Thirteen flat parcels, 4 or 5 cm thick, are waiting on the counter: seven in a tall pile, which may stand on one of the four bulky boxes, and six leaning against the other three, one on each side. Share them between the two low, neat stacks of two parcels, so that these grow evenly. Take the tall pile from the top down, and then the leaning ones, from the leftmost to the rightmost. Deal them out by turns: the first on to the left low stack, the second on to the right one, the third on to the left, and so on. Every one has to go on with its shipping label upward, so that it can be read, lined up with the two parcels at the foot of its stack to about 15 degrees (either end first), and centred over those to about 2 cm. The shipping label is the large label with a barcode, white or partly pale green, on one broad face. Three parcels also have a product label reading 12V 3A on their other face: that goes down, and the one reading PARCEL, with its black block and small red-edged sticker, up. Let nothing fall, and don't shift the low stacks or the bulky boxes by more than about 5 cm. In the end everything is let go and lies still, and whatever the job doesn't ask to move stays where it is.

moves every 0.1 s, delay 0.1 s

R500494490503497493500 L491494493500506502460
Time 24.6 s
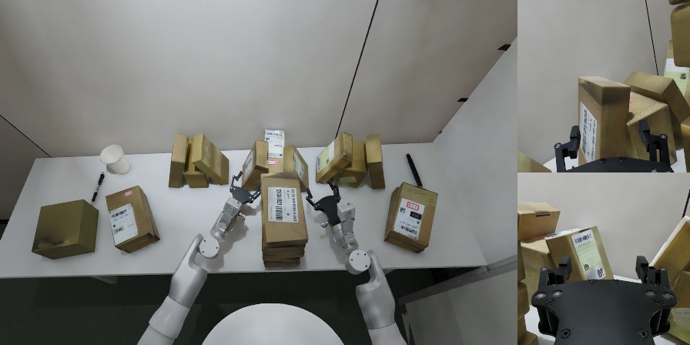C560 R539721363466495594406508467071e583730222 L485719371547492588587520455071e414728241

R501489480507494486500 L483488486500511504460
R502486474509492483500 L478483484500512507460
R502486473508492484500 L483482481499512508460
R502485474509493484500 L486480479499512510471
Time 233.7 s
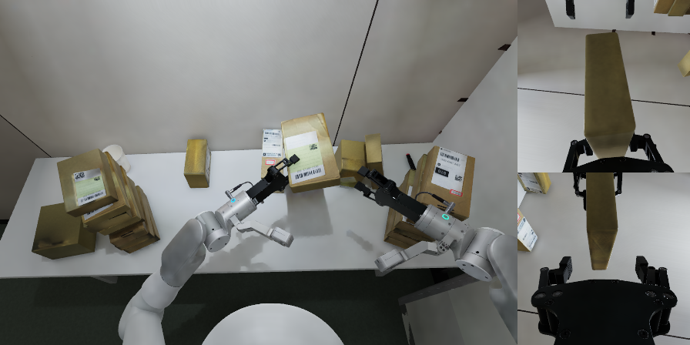C560 R549649330426509567516599505070e628660215 L519655346579483560520598502039e415714269

L507496502501496502490
L507496503501496502490
R500500500501501500500 L508495502501497502490
L507495503501496503490
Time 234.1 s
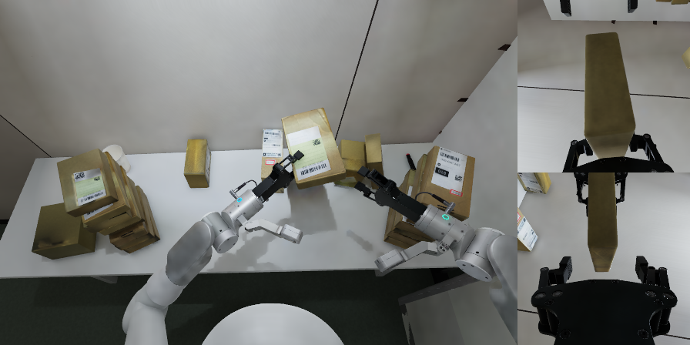C560 R549649330426508567516599505070e628660214 L521654348575484564517598504039e417713271

L504497502501497502490
L503498499
hold
hold
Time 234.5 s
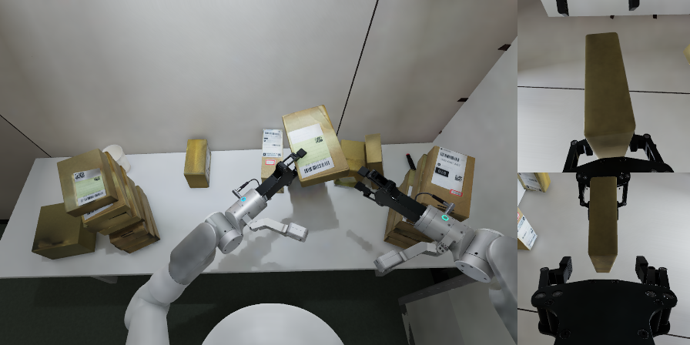C560 R549649330426508567516599505070e628661215 L522653348574485566515599505039e418712273

hold
R491501508
R483502513
R485502509
R489501508
R490501510
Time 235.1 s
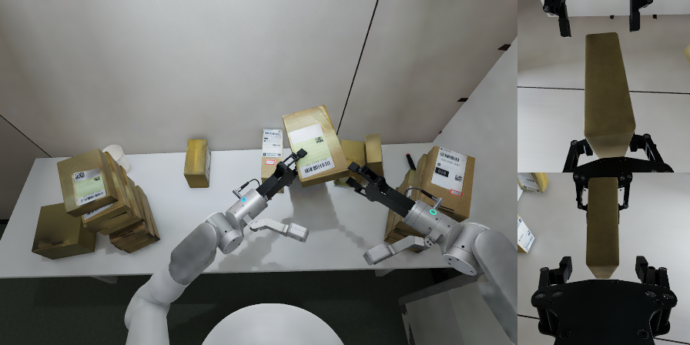C560 R544650335427508568516599505070e628661221 L522653348574485566515599505039e419712273

R489501509
R492500508
R494500506
R496500504
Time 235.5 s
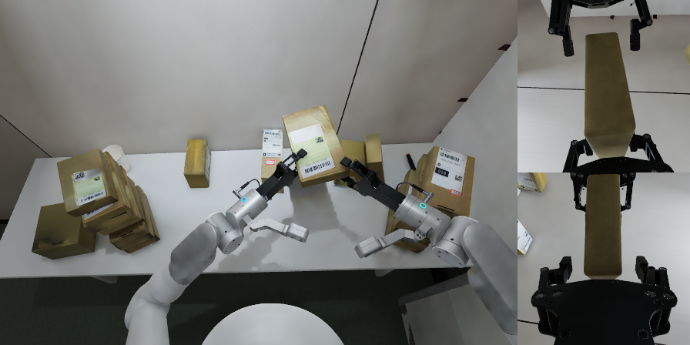C560 R540650338427508567515599505070e628662226 L522653348574485566515599505039e419712273

R496500504
R495500505
R494501505
R495501505
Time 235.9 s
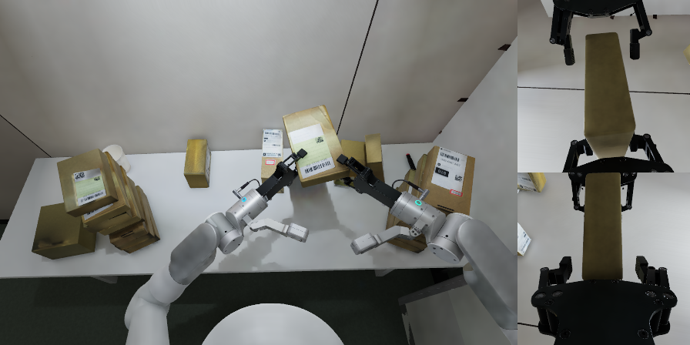C560 R539650339427508567516599505070e628662228 L522653348574485566515599505039e419712273

R498500503500501500460
R500500501500501500460
R499500499500500500460
R500500500500500500460
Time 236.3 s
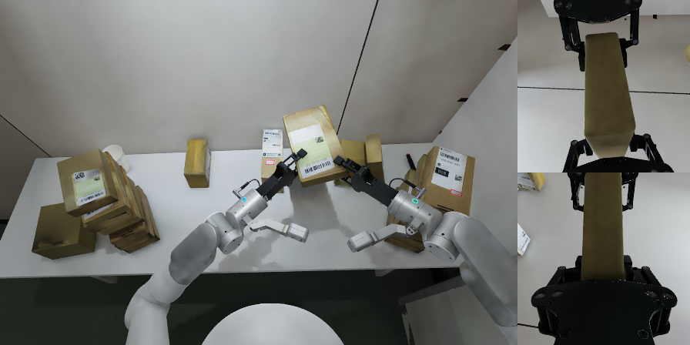C560 R538650340427508568516599505038e628663230 L522653348574485566515599505039e419712273

R500499500500500500463
R500499500500500500463
R500499500500500500463
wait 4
L500501501500500500533
L500501501500500500533
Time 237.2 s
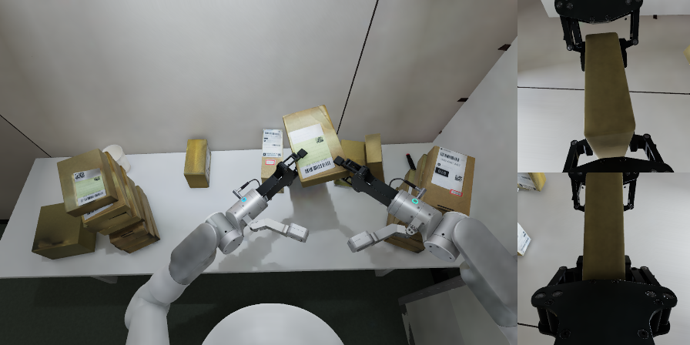C560 R538650340427508568516599505038e628663230 L522653348574485566515599505041e419712273

L500501501500500500529
L500501500500500500511
hold
hold
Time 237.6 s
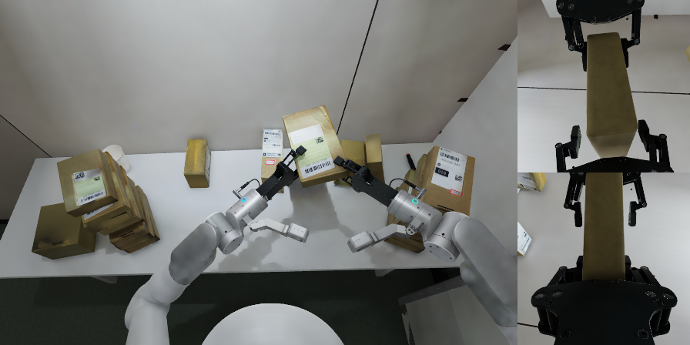C560 R538650340427508568516599505038e628663230 L522653348574485566515599506070e418712272

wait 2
L494502495
L488504490
L479504482
L474505477
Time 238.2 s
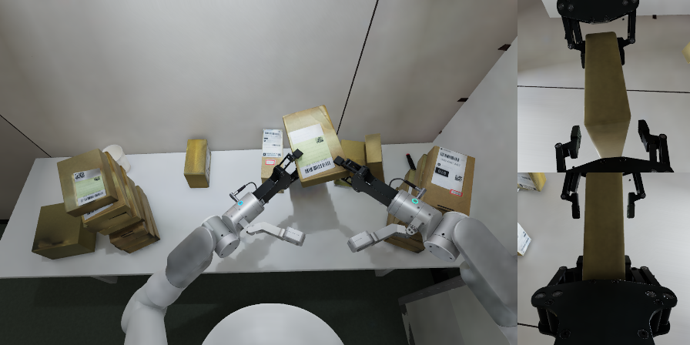C560 R538650340427508568516599505038e628663229 L518654344574485565515599506070e414713269

L480504483
R510500498499502499490 L481504483
R520500497497505498490 L476504478
R518500497497505498490 L479503482
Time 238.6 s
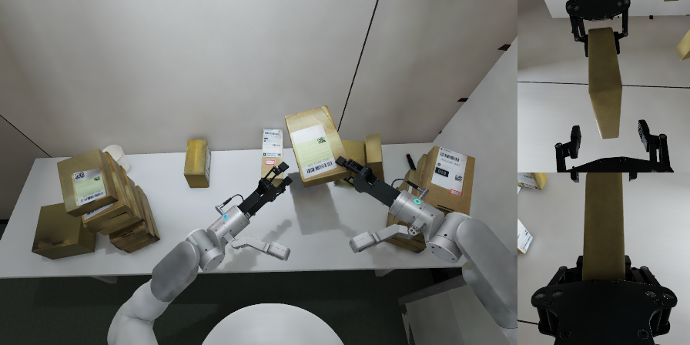C560 R542651340429511570517599502038e628662227 L509656336574485565515599506070e407715262

R522500495496506498490 L490502492
R531502493495508498490 L498500498
R537501494495510498490
R535502493495509499490
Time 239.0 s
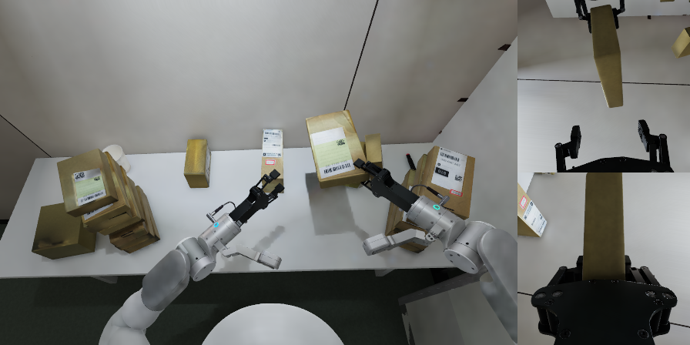C560 R553651337438517576519598493038e628661218 L507657334574485566515599505070e403715257

R535502493496508500490
R535503493497508500490
R535504494497507501490
R536505493498507501490
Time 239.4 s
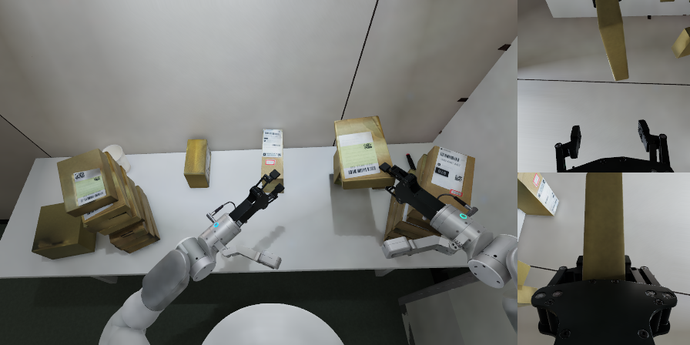C560 R567652334446521581517598487038e626660208 L507657334574485566515599505070e403715257

R537506494498507501490
R536506495498507501490
R536506495499507502490
R536506494499507502490e493492479
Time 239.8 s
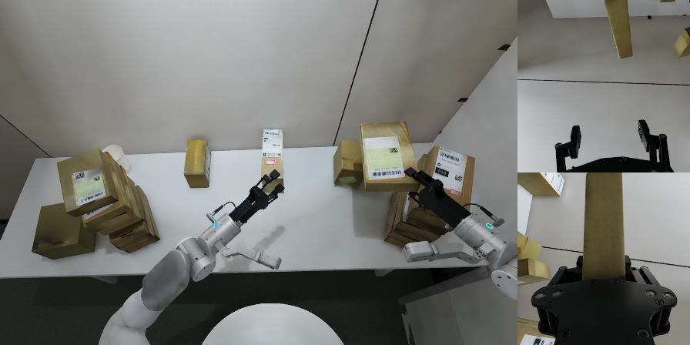C560 R581653332454521586514598484038e624659199 L507656334574485565515599506070e403715257

R537506494499507502490e492492480
R537506495500507502490
R536507495501507502490
R536508495501507502490
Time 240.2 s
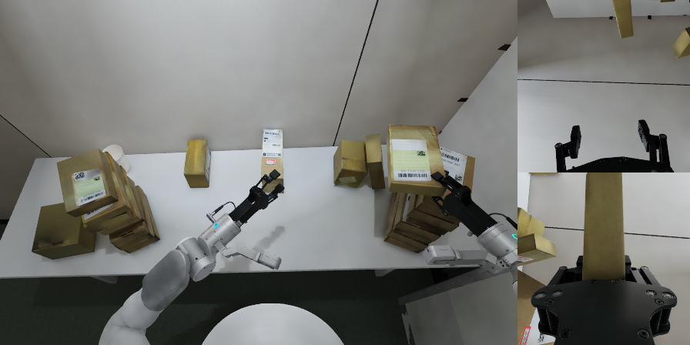C560 R596655330461518590510598484038e621657192 L507656334574485566515599506070e403715257

R536508494501507502490
R534507495501506502490
R522505496501504502490
R517504497501504501490
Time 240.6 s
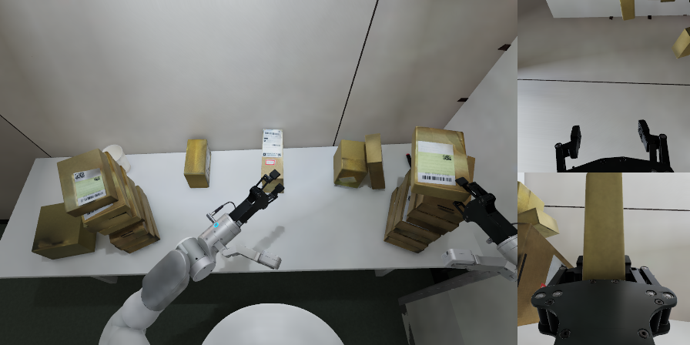C560 R608657328468515594506599486038e619657188 L507656334574485566515599506070e403715257

R516504496501504501490e498508495
R517504496501504501490e498509495
R515502497501503501490
R512502498501503501490
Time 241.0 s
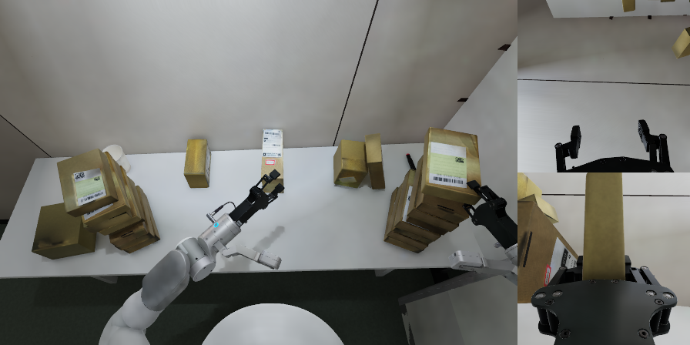C560 R614658327473514595504599487038e618659186 L507656334574485566515599506070e403715257

R509503498
R508503498501502501490
R508502498
R508503498500502501490
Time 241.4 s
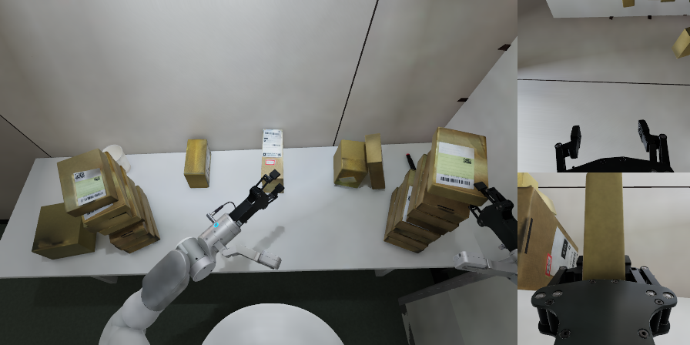C560 R617658326475512596503599489038e618659185 L507656334574485566515599506070e403715257

R507502498e499507498
R504502499e500507499 Le504503499
Le504503499
hold
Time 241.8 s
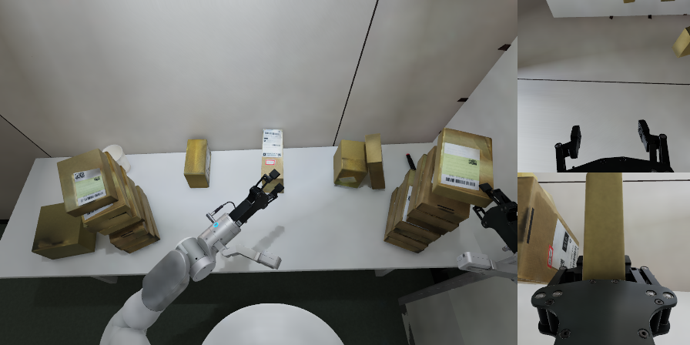C560 R619658325476511596502599489038e618661185 L507656334574485566515599506070e404715257

hold
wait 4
R501515501500501500490
R503530502
R502527502
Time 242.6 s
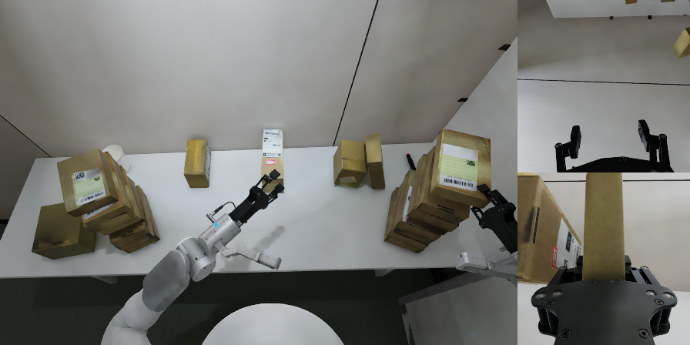C560 R619664326477511597503599490038e618661185 L507656334574485566515599506070e404716257

R501515501
R501507500
R501503500496501499514
R500499500491501498512
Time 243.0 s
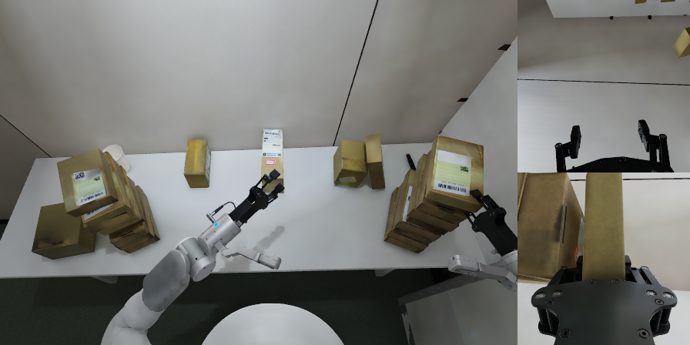C560 R620668326477513597503599487038e618660185 L507656334574485566515599506070e404716257

R499499500486500496522
R499499500483500495514
R502500492488497496509
R503501485494494498500
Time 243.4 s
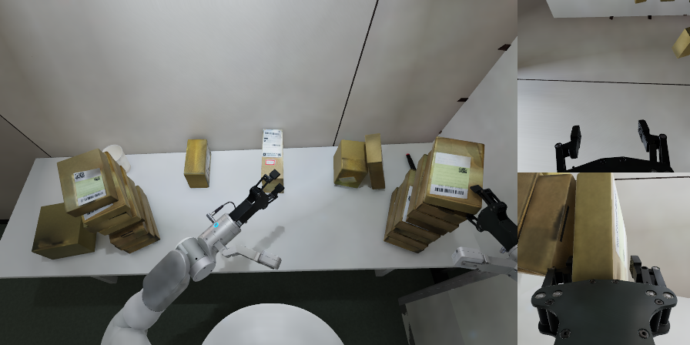C560 R619667325476533591508594468060e619659187 L507656334574485566515599506070e404716257

R506502479497491499500
R506500476499488500500
R508492476503487501500e500507499
R509484477505488503500e502509502
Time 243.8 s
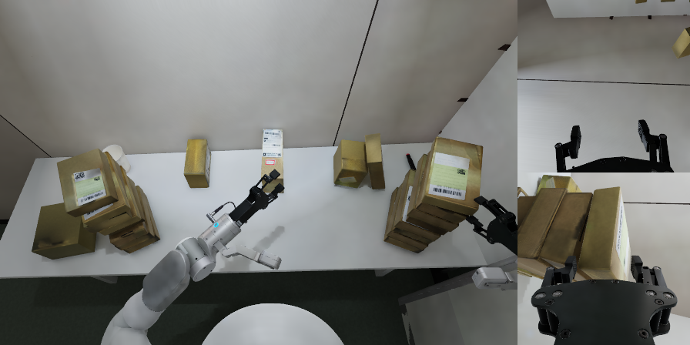C560 R620666315461534586514594470060e619659187 L507656334574485566515599506070e404716257

R493482490502493505511
R477486502497497506511
R465487506495497506507
R478493503496499504500
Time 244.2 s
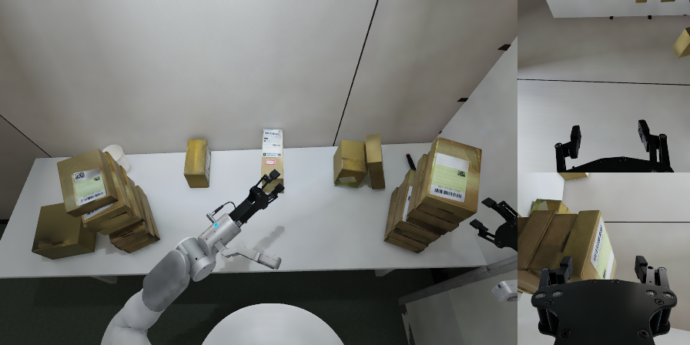C560 R613659314452530582508595470070e619659187 L507656334574485566515599506070e404716257

R478495506496501505500
R472495511494504508500
R466494512493504508500e504504507
R467498515493507508500e504505508
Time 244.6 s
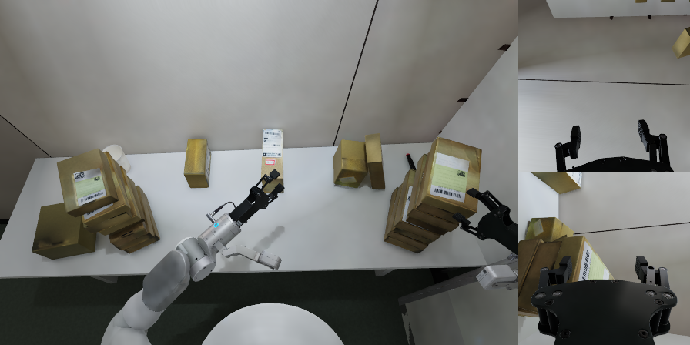C560 R603656318453531582497593463070e620658189 L507656334574485566515599506070e404716257

R468499519493509510500
R477502512495506507500
R482507513495508506500
R483511519494513508500
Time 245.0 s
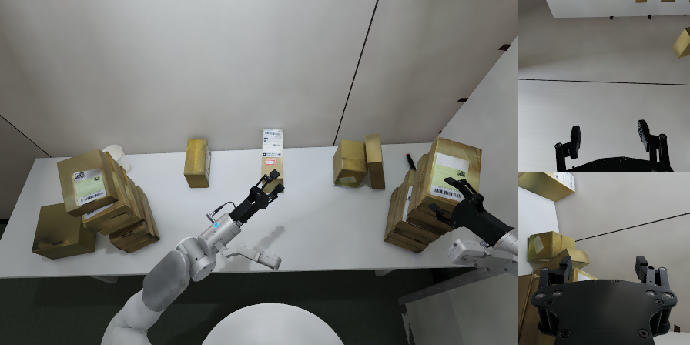C560 R595656325461532586480588458070e622659193 L507656334574485566515599506070e404716257

R479516520493513509500
R481518519493513510500
R484520520494514510500
R484522520494514509500
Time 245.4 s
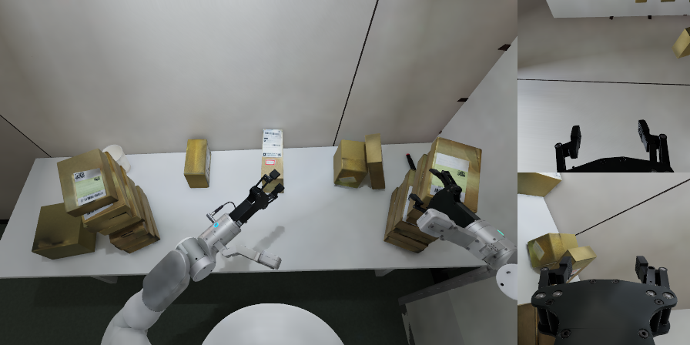C560 R589661334475534591458581458070e624659200 L507656334574485566515599506070e404716257

R485526519494514509500
R486527519494514509500
R488530519494514510500
R488530520495514510500
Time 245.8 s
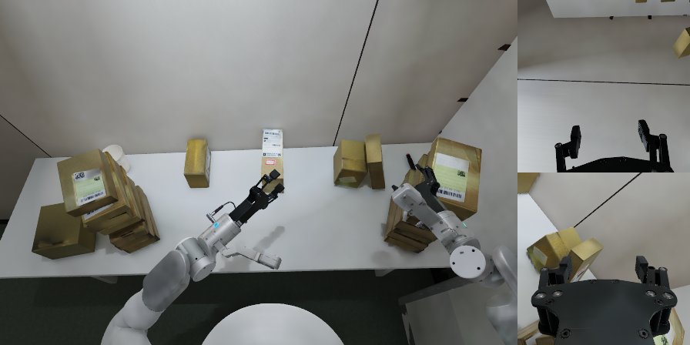C560 R585670343491537592438570465070e627660214 L507656334574485566515599506070e404716257

R490532520494515510500
R490533521494515510500
R493533522495514509500
R494533521495514509500
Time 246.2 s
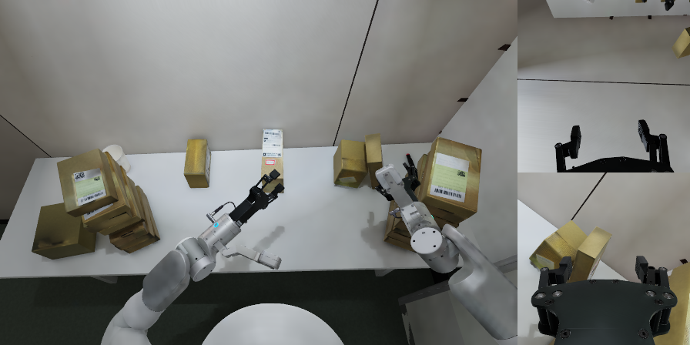C560 R582682352506542590421558478070e627663230 L507656334574485566515599506070e404716257

R496523513496509505500
R497522514496508505500
R500527519496512508500
R497523515497509506500
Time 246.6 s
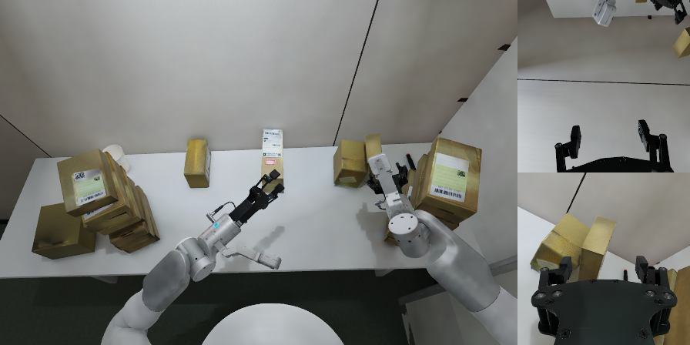C560 R581691359516547587413548489070e625667243 L507656334574485566515599506070e404716257

R499523515497509505500
R502524518497511506500
R500525517496509506500
R502519514497508504500
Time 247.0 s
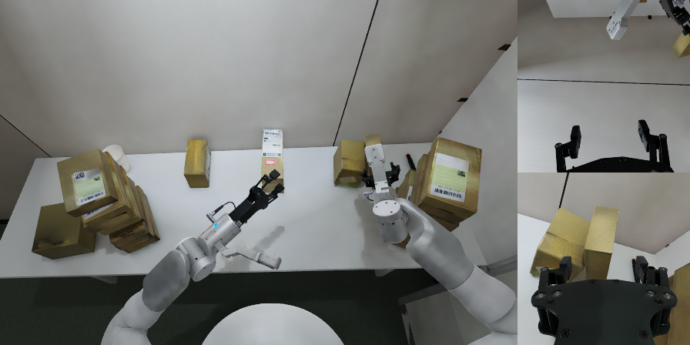C560 R582699366523552582409541500070e620670253 L507656334574485566515599506070e404716257

R503515512497507503500
R502514510498505502500
R502511508498504502500
R501510505498503502500
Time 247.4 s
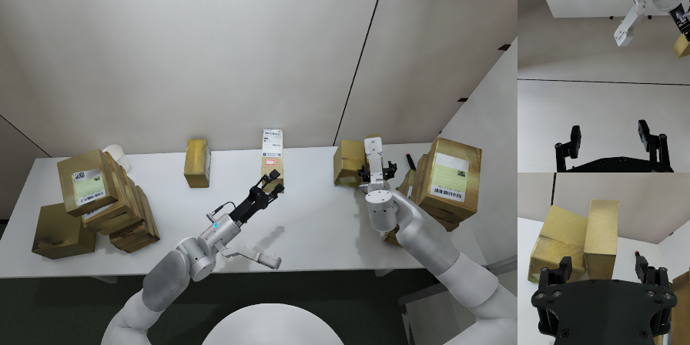C560 R583703370528555579408538507070e617672259 L507656334574485566515599506070e404716257

R501508505499502501500
R501508505499502501500
R502509504499503501500
R501509504498503502500
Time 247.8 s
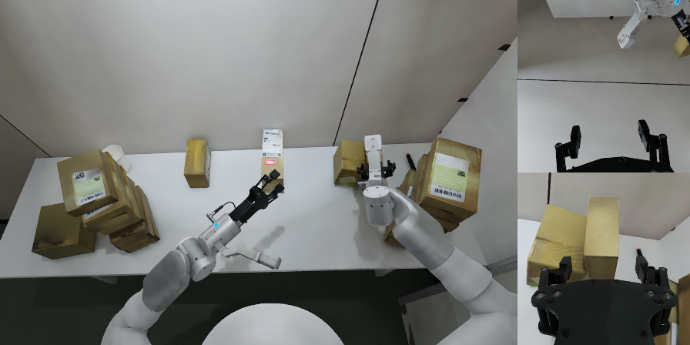C560 R583705373530555578407536510070e616673261 L507656334574485566515599506070e404716257

R500507502
R500503501
R501502500
R500502499
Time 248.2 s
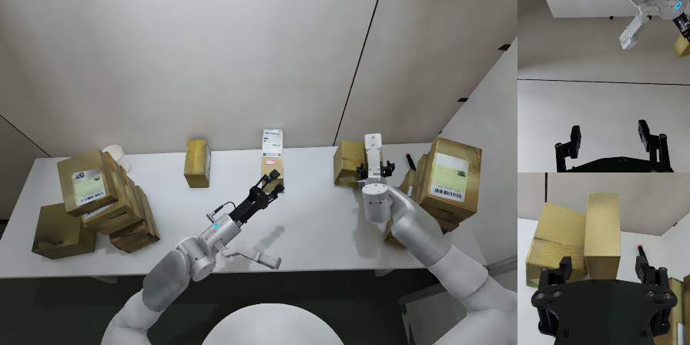C560 R583707373530557576407535511070e614674263 L507656334574485566515599506070e404716257

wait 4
R504508509
R507515519
R510519523
R509519523
R508515518
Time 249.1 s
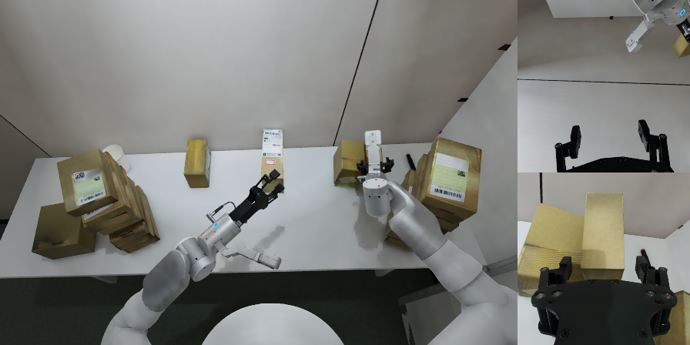C560 R587713382530557577407535510070e612675265 L507656334574485566515599506070e404716257

R505511512
R503505506500500499460
R501502502500500500460
R500501501500500500460
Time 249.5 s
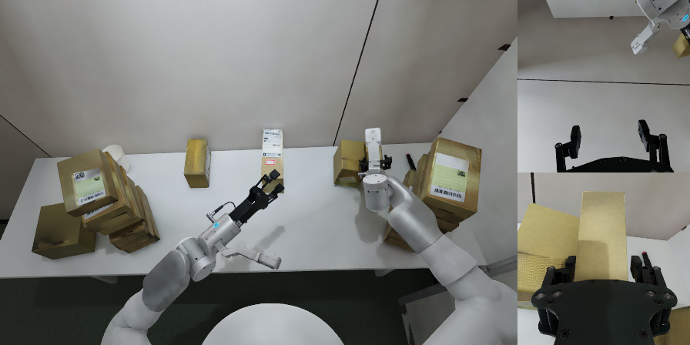C560 R588715385530557576407535510048e611676267 L507656334574485566515599506070e404716257

R500501501500500500460
R499501500500500500460
R499501500500500500460
R501495500
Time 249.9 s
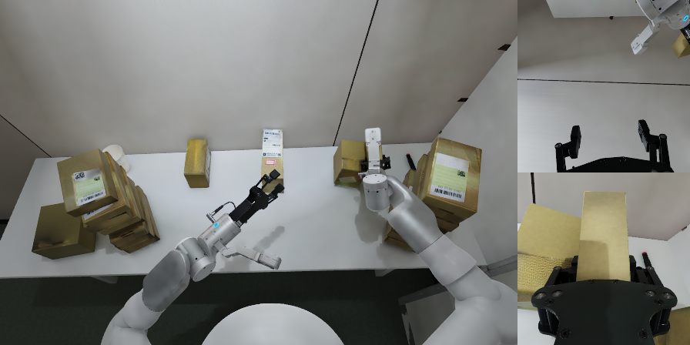C560 R588715385530557576407535511048e611676267 L507656334574485566515599506070e404716257

R503490500
R507479500
R509469500
R502461498505498499490 L493502501500501501500
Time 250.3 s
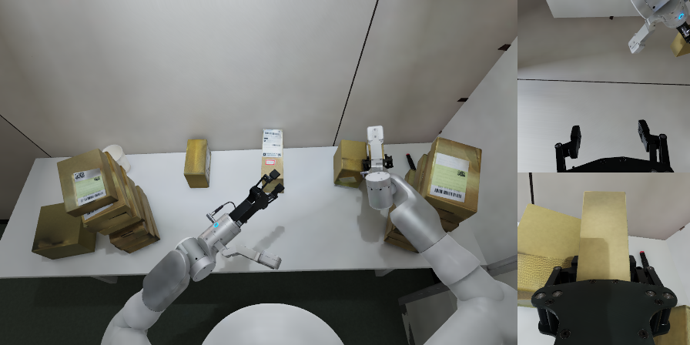C560 R590710384530558576407535510048e612674266 L507656334574485566515599506070e403716256

R493459495507496498490 L486505501500502501500
R489460493507495497490 L481507504500502501500
R493471495505497498490e504500495 L487506504
R491473494505496498490e504500494 L480509504501501502500
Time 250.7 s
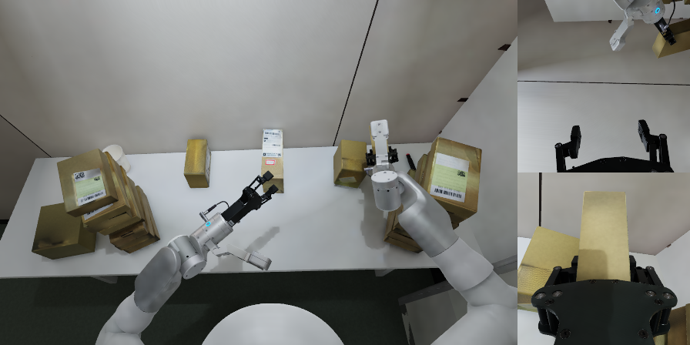C560 R587697382527551581408538507048e615671263 L502658335576486563514599505070e399714252

R485471491505493499490 L471512503502504503500
R482465490506492498490 L463516507501504504500
R489472494505495498490 L474511507
R485476493505493500490 L474511506500501502500
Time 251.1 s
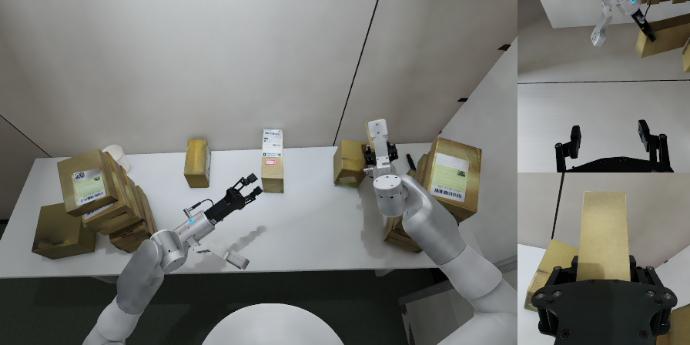C560 R581687379521546586408539501048e617670260 L491662336580487558511599507070e391711245

R479475490506490500490 L470512503501504502500
R476471489507489500490 L465515507501503503500
R473475488507487501490 L465515507501503503500
R471477487507485503490 L464514506501504503500
